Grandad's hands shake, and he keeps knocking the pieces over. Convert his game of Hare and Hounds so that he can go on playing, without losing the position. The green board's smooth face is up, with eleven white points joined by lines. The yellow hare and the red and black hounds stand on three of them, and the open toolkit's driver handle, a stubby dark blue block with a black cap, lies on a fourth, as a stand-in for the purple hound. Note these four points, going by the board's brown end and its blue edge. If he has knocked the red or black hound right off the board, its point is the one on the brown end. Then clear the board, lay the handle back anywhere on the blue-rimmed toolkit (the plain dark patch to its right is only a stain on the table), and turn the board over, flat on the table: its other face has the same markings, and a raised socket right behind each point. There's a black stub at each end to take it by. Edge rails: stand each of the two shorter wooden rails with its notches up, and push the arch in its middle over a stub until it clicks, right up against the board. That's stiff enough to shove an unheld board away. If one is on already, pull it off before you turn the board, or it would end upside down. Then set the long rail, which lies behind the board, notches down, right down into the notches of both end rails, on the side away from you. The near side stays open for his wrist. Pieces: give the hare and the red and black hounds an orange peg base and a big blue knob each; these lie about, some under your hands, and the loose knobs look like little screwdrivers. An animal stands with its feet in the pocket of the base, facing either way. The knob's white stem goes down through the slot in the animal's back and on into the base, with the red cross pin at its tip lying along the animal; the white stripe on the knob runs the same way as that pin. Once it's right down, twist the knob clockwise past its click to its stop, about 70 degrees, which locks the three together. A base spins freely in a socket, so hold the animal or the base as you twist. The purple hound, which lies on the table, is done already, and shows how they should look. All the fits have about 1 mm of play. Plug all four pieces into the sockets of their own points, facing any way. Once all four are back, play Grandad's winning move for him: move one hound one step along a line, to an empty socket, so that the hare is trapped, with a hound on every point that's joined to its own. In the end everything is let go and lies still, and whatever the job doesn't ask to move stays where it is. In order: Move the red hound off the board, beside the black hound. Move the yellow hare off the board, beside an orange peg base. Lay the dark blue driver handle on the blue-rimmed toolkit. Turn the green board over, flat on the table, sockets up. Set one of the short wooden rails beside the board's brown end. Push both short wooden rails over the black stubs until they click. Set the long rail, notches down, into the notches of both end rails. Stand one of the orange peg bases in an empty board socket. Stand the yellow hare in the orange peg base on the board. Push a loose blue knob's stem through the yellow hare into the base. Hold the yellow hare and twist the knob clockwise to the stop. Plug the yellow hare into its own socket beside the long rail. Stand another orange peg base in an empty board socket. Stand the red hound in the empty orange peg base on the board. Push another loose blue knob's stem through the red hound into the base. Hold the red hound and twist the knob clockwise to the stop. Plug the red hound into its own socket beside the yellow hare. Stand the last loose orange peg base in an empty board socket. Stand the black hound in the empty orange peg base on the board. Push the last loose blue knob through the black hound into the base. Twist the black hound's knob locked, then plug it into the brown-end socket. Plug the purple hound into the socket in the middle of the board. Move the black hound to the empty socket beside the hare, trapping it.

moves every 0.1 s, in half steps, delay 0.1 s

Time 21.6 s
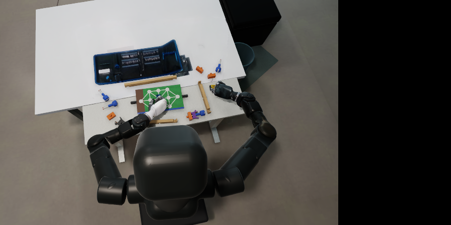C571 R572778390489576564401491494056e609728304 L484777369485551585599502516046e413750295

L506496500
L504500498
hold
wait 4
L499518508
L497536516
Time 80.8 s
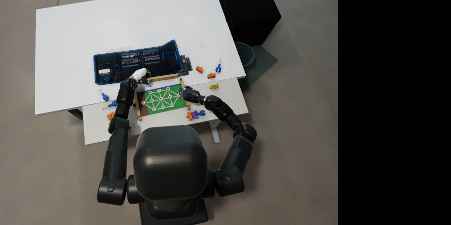C571 R524777385479565573403493478035e593742307 L472778403565576504494500600013e439739315

L495472492518514495492
L495482484527522490492
L492496477531526486492
L500496470529526486492
L510490467529522486492
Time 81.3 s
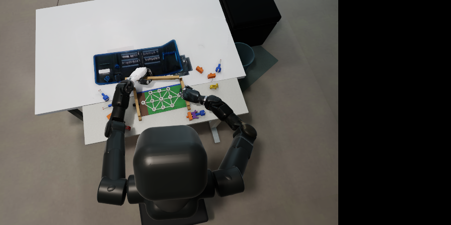C571 R524777385479565573403493478035e593742307 L474772400571570507511478597013e435743311

L524488472502498496492
L532488478475476508492
L537484485471472512492
L545482491471472510492
L536500497473474508492
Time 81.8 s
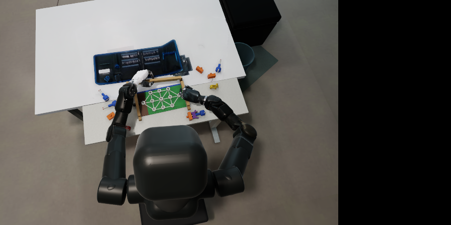C571 R524777385479565573403493478035e593742307 L477769395567573510499488599013e436748307

L532510500477480508492
L520510497486490505492
L518498497494498496492
L506498498
hold
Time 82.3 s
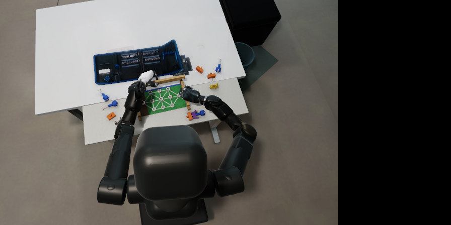C571 R524777385479565573403493478035e593742307 L483771395563577507488500599013e446748309

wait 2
L498502502500498500492
L496502502502498502492
L496506502
L500512500500498500492e527512492
L500510500e527512492
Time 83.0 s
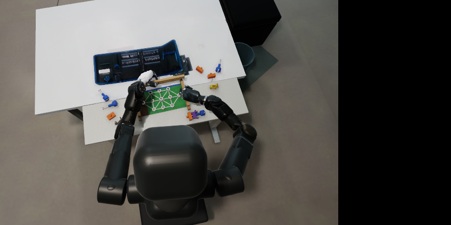C571 R524777385479565573403493478035e593742307 L481771395562578509486499599013e446748309

L510506495498500494492
L510504495
L504502498
hold
hold
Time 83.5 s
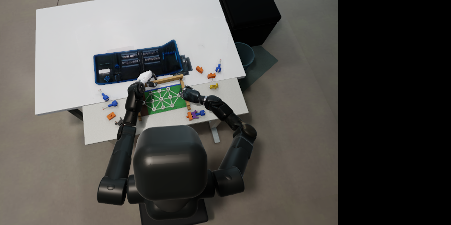C571 R524777385479565573403493478035e593742307 L481773395563577509485500599013e448749308

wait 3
L502500498498502498492
L504502496
L500504498
L500506500e524506496
L500506500e524504496
L508504497
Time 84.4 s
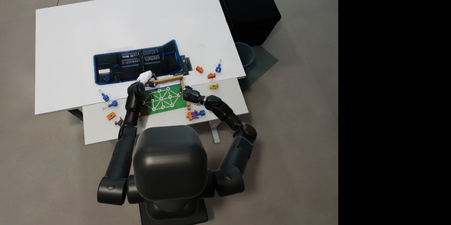C571 R524777385479565573403493478035e593742307 L481773395563577509486500599013e450750308

L504504496
hold
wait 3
L500502498
L500514500
L500528500e523506494
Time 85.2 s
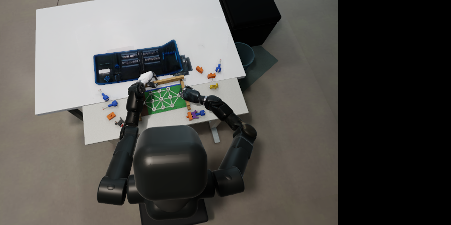C571 R524777385479565573403493478035e593742307 L482774395564577508487501599013e452750307

L500536500e527508492
L508538499
L506524498
L502508498
hold
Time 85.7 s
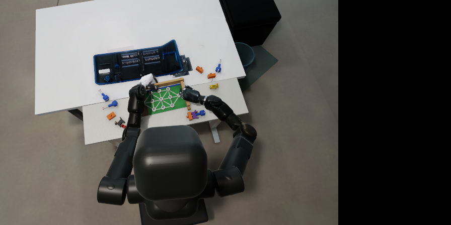C571 R524777385479565573403493478035e593742307 L482781394563577507487502599013e455751306

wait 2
L502508500
L504516500
L502512500500500498530
L500506500500500498530
L500502500500500500519
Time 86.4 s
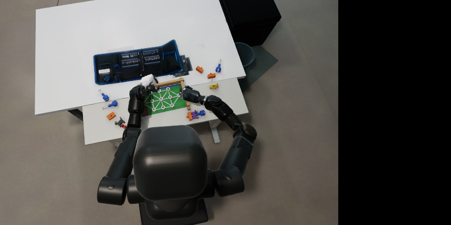C571 R524777385479565573403493478036e593742307 L483782394564577508487501599030e455752306

L500502500500500500506
hold
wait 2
L496492496
L494484494
L488470495
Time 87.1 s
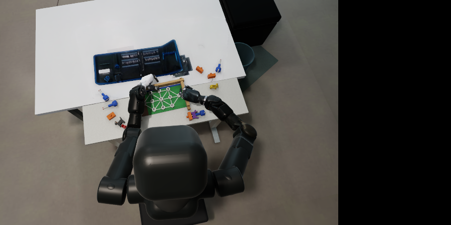C571 R524777385479565573403493478036e593742307 L483781394564576508487500599032e455752306

L482460497
L486470499e508496505
L490490501e510498503
hold
L506502498
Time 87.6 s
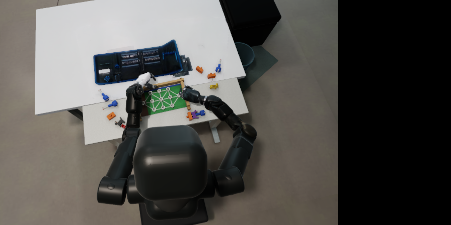C571 R524777385479565573403493478036e593742307 L480776394564577509486500599032e455752306

hold
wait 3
L492486495500502504500
L485472491502504506500
L461464479511508519500
L440470466516514531500
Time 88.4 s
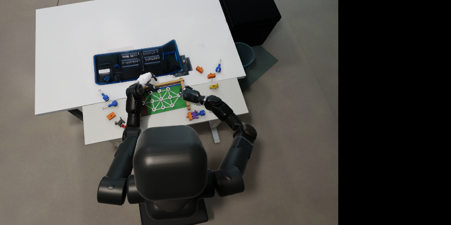C571 R524777385479565573403493478036e593742307 L479770392561579507491498600032e452753304

L423484451517520539505
L418496440519522545505e435536455
L414504438521520548513e428536447
L420510436521522546512
L418514436521522548516
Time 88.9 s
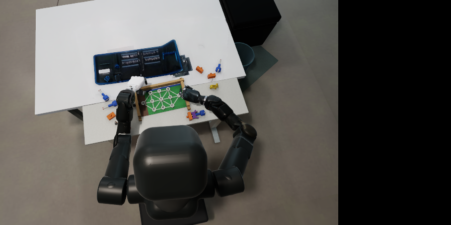C571 R524777385479565573403493478036e593742307 L464766380534593513513481597040e440758297

L418514436521522548512
L420516436521522548516e387504430
L422516436521522548512e377490425
L419520432519522549512
L419520432519524549509
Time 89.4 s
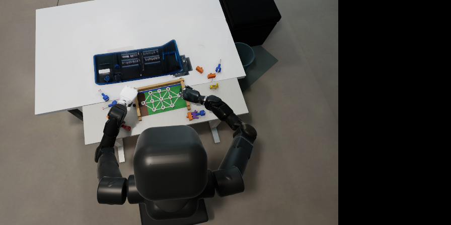C571 R524777385479565573403493478036e593742307 L446768364496595531545474585062e415759280

L423522432517524547506e392464412
L423524432517522547500e390448410
L417524432519522549500
L421526430517524549500
L423538428515524547500e426436407
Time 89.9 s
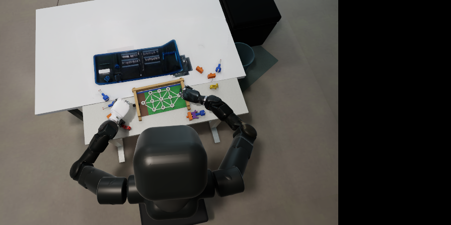C571 R524777385479565573403493478036e593742307 L431770352471581551569481570064e395752262

L423542430515524547500e434432411
L429552449507516537500
L444560468502510524500
L471540484501504512500
L489518491
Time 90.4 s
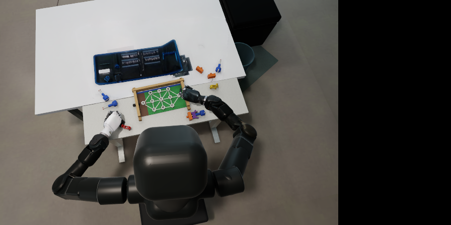C571 R524777385479565573403493478036e593742307 L416779342458563565583497556064e384743246

hold
hold
hold
L497514508
L493532514
L491534511
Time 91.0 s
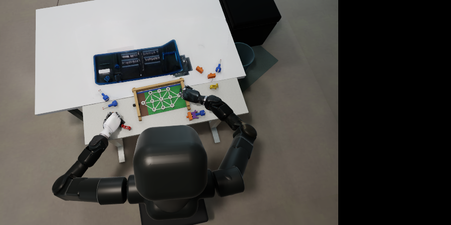C571 R524777385479565573403493478036e593742307 L414783342457563565583499556064e385743246

L495522508
L500510506500500498489
L504504502500500500489
L506500502500500500460
L506500502500500500460
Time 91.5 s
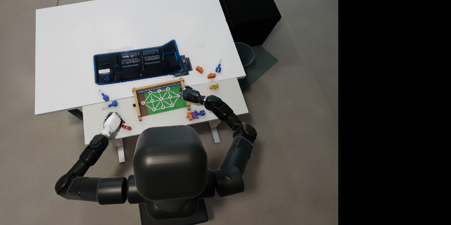C571 R524777385479565573403493478036e593742307 L414786343457563565583498556053e386745247

L502500502500500500460
L502500502500500500460
L500500502500500500460
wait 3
L500480500498500496490
L500462502498498494490
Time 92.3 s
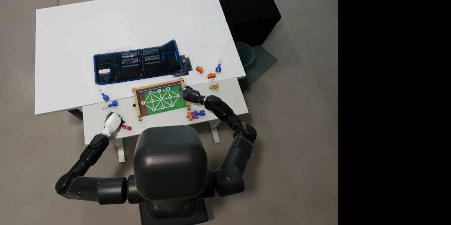C571 R524777385479565573403493478036e593742307 L415786343459565564583497556045e386745248

L498450504489490481490
L494448506480484467490
L491454511481482461490
L489464513481480461490e476460526
L489476509479480460490e478460527
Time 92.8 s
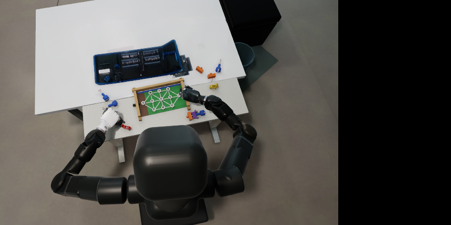C571 R524777385479565573403493478036e593742307 L416778343473583549573485566045e383741250

L485478511477482462490
L487482511477480460490
L487482511479480460490
L489488509479480460490
L489492509477480460490
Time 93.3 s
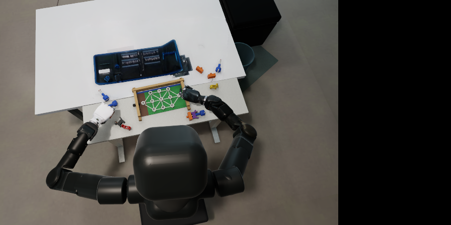C571 R524777385479565573403493478036e593742307 L416775344503597525553477582046e380735255

L491494509477480458490e493482520
L491496511477480458490e495484518
L487500509475480460490
L489502509475480458490
L491508507477480458490
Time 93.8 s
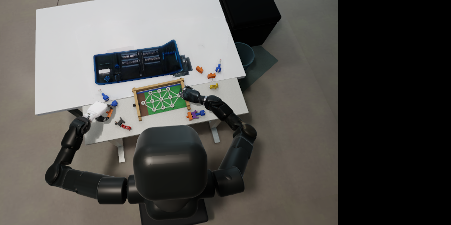C571 R524777385479565573403493478036e593742307 L415775345538592506529482594046e380734259

L495512508477480458490
L498532504480484467490
L500548504486488473490
L502536500491494485490
L502514500496498496490
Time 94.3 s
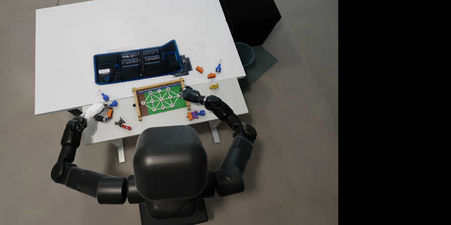C571 R524777385479565573403493478036e593742307 L414781346563578499512492599046e383738262

hold
hold
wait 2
L500508500500502502490
L500516502502504504490
L498512502
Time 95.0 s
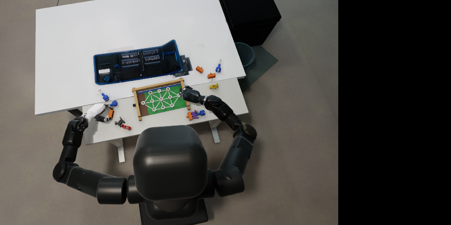C571 R524777385479565573403493478036e593742307 L414783346563578498512493599046e384740262

L500506500
L500500502500500500528
L500500502500500500528
L500500502500500500520
L500502500500500500506
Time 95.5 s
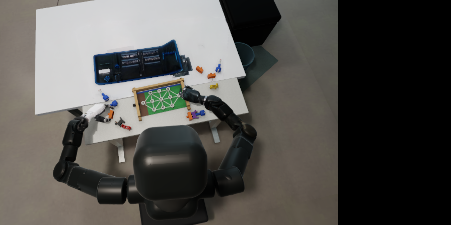C571 R524777385479565573403493478036e593742307 L414784346562578497513493599061e384740263

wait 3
L498492498
L494482496
L488466497
L480454501
L482466503
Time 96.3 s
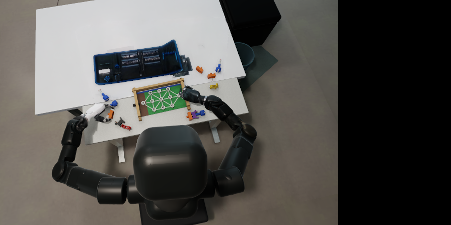C571 R524777385479565573403493478036e593742307 L414781346563578496514493599062e383738262

L490482503
L496494502
L500496502
hold
hold
hold
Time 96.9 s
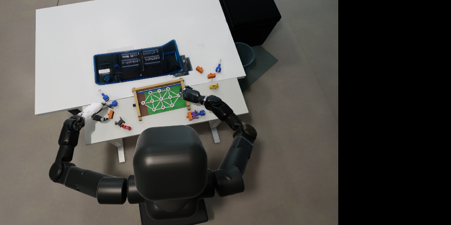C571 R524777385479565573403493478036e593742307 L412778346562578497514493599062e382736262

L494482502
L490468501502500502500
L490464501504500524500
L496464500507500543500
L508470497509502549500
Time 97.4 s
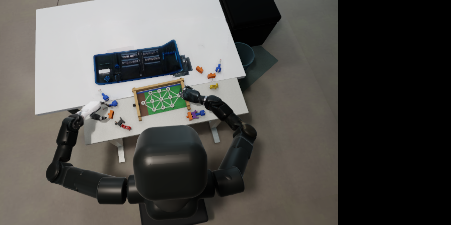C571 R524777385479565573403493478036e593742307 L411772347551586500513493599062e380732262

L512482495508502551500
L519490493507504549500
L522492496507504549500
L522494498509504549505
L526496500509504547505e524532530
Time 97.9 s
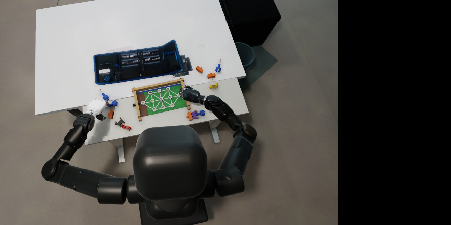C571 R524777385479565573403493478036e593742307 L411769346511599505515493599062e379729264

L528500498509504547505e532546532
L538506499509504543500
L536510497507504545500
L534510498507504545500
L532514500505504544500e548554525
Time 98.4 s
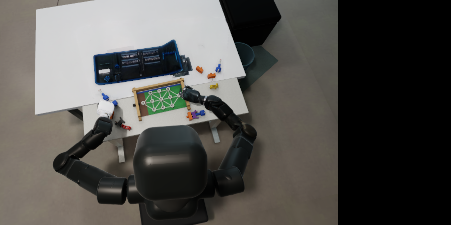C571 R524777385479565573403493478036e593742307 L414769345461591513518494598064e390741271

L530518500505504546500e700710454
L526526496505500546500
L518562469499488540500
L518584471494494528500e586572442
L507568492498502522500e545538453
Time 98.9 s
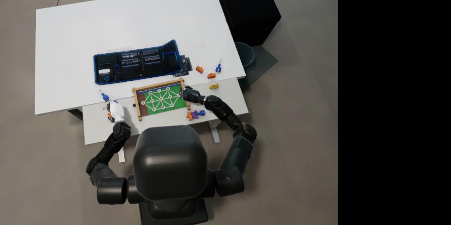C571 R524777385479565573403493478036e593742307 L418773346428567519521495598064e412764267

L499546492497500510500
L501526490
L502506498
hold
hold
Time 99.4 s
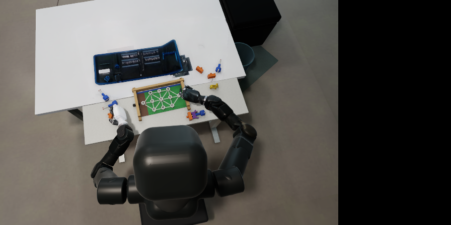C571 R524777385479565573403493478036e593742307 L417779345424563517521498598064e416768262

hold
hold
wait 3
L492516501
L484534501
L482536497
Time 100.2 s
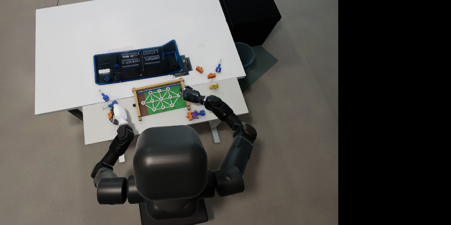C571 R524777385479565573403493478036e593742307 L417780346425563520522496597065e416768262

L486528495
L494514500498500500489
L498506502498500500489e512506497
L498502502498500500460e512506497
L498502500498498500460
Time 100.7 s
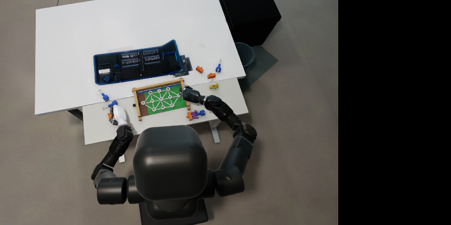C571 R524777385479565573403493478036e593742307 L415784346425563519522497597053e416768260

L498504500498500500460
L498504500498500500460
L498502500498500500460
hold
hold
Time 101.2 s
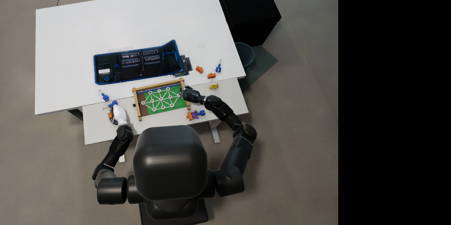C571 R524777385479565573403493478036e593742307 L415784346425563519522497597046e417769261

hold
L504486500498500496490
L508468503501502492490
L527452512502508476490
L545440519503512462490
L552434528503516456490
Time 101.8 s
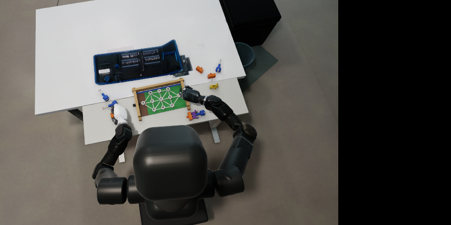C571 R524777385479565573403493478036e593742307 L420781346436574519526498597046e417768263

L554440528503518454490e469470548
L554446526499516454490e460462549
L550450526497516456490
L554456526495518456490
L556462524493518453490e473464542
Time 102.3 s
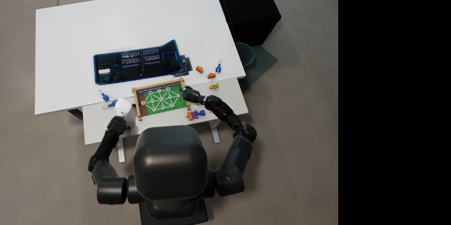C571 R524777385479565573403493478037e593742307 L437771351478595522539488591046e412762273

L559468522487516455490e471460542
L557472522485518459490
L565476521483518459490
L569482519479516458490
L575490515475516458490e505476544
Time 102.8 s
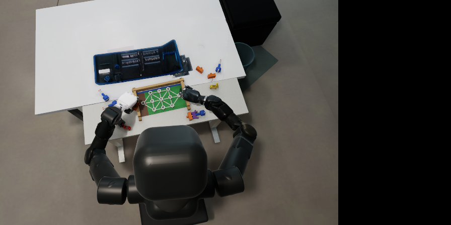C571 R524777385479565573403493478037e593742307 L454767354521598505548485587046e410756282

L579496514473514458490e507476543
L572510509468510464490
L572520507464506465490
L566536501472506472490
L550548495481506483490e520506507
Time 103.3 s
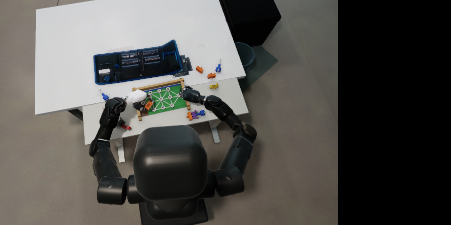C571 R524777385479565573403493478037e593742307 L472769356553582477551491585046e415754291

L526532496491502491490e502500502
L504516496
hold
hold
hold
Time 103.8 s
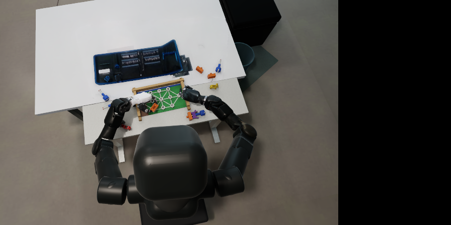C571 R524777385479565573403493478037e593742307 L478775355558576470552493585046e418755291

L494500498504500500490
L490502495506500500490
L494516496
L496528496
L498520498
L500510498e494496500
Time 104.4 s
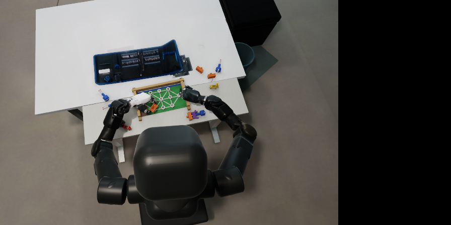C571 R524777385479565573403493478037e593742307 L476776354558577473552490585046e417756290

Le494494504
hold
hold
hold
hold
hold
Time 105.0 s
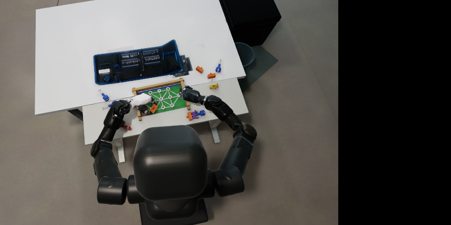C571 R524777385479565573403493478037e593742307 L477778354558577473552491585046e416756289

hold
L498502500
L500504500
L500504502
L500506504
L502514502
L502518498
